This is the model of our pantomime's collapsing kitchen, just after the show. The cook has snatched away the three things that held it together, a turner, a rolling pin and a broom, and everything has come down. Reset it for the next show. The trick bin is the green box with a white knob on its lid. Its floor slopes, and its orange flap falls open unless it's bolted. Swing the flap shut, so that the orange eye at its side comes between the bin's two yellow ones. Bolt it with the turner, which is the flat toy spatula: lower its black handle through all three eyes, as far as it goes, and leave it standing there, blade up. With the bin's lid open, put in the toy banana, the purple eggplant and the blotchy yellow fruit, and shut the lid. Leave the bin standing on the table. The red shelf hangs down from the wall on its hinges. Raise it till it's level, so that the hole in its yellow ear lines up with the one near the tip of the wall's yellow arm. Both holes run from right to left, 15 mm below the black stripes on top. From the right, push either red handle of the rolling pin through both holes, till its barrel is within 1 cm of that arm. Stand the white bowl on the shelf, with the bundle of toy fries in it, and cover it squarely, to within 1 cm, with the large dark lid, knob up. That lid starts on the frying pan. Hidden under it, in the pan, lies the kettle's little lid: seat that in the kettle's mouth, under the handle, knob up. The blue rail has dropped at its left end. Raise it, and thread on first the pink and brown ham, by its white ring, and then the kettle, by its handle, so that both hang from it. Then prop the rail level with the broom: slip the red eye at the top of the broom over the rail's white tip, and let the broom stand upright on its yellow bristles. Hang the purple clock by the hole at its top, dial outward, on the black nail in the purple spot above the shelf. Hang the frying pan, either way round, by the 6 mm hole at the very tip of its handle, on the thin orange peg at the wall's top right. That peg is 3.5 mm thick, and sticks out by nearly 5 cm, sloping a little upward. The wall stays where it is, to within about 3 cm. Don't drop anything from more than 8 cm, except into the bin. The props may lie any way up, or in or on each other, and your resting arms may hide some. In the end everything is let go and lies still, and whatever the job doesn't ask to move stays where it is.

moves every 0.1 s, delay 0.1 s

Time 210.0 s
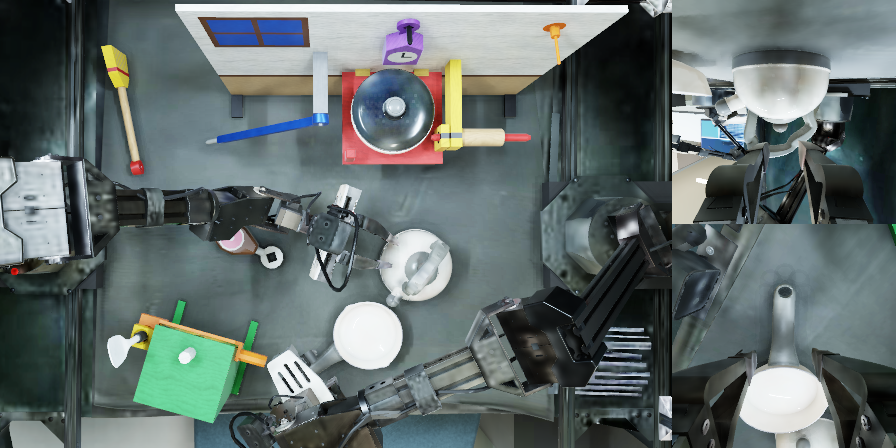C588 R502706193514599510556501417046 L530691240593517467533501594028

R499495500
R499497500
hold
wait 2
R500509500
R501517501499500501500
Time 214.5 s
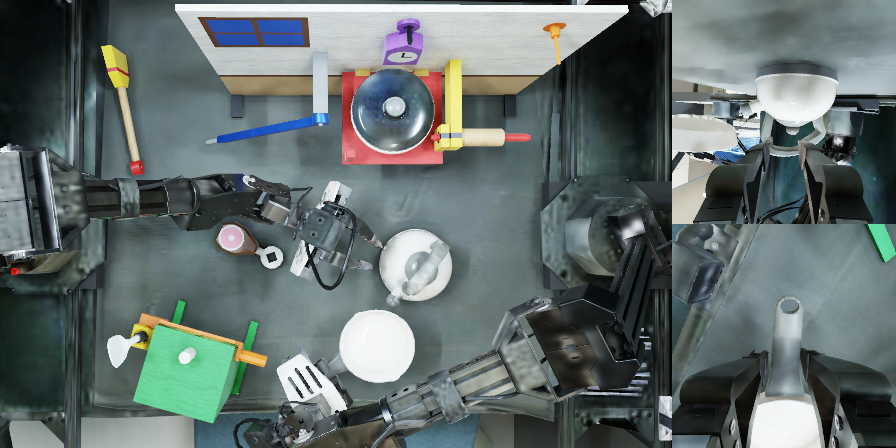C588 R504699194506599512553507416025 L522692240586530460541505591028

R507469514508509509490 L485504504502504509500
R508472515508508508490 L486503504502504508500
R512475519508508508490 L485504505503504508500
R515477524510510509490 L483505504503504510500
R512481520508509508490 L486505504503503508500
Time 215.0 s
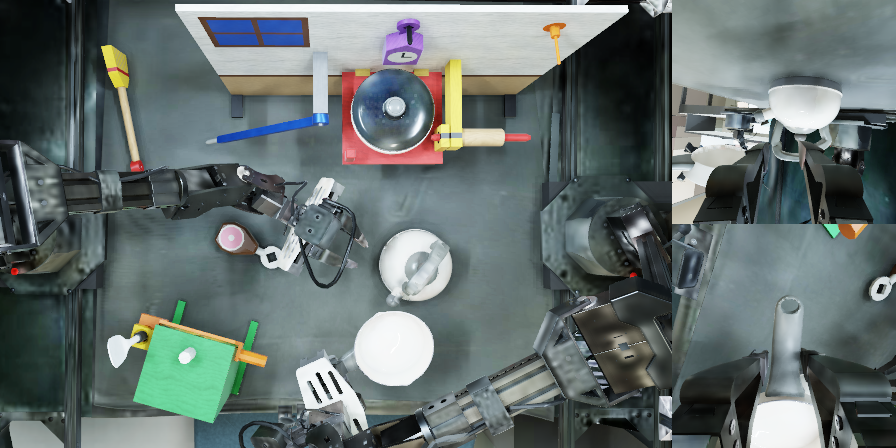C588 R508685201495597524538524411025 L515693240578542454547509588028

R513482521508509509490 L487505505504504508532
R516481525509510510490 L485506505504504510532
R513484522508508509490 L488505505504503508520
R514485523509508509490 L490503506504503508500
R516485526510509510490 L489504505504504509500
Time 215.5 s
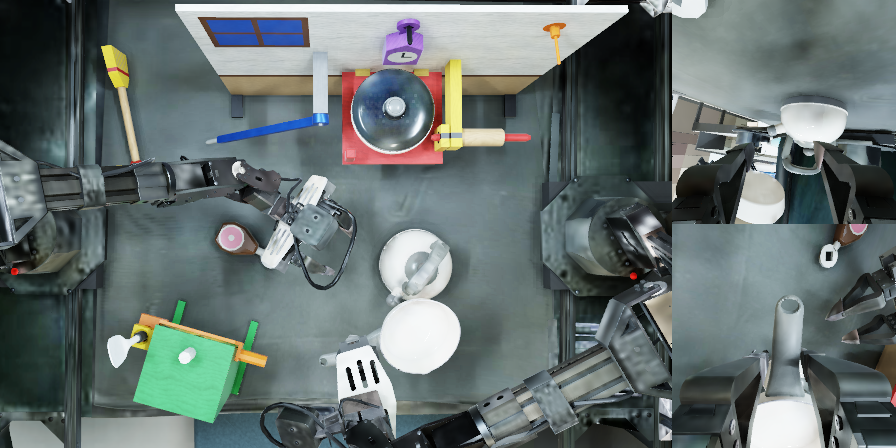C588 R514676211485592536520538410025 L508695240568554451551513585059

R514487522508507508490 L493502506504503507500
R514486524509508509490 L495500506505503506500
R517486527510509510490 L494500505505503507500
R514488523509508509490 L496499505505503506500
R515487524509508509490 L496499505505503506500
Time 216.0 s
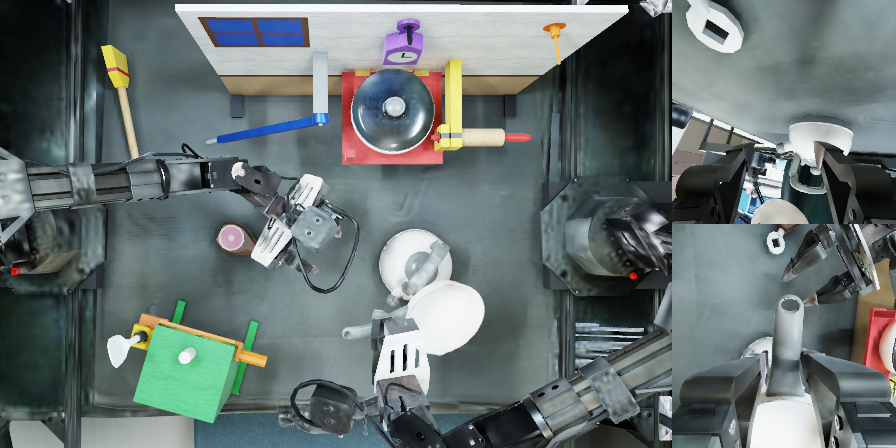C588 R520669220478585547502549413025 L503697240558565451553516583059

R517487527510509510490 L495500504505503508500
R515488525509508509490 L497500503504503506500
R516488526509508509490 L498499502505503506500
R517487528510509510490 L497499502506503507500
R515490524509508508490 L499499501505503506500
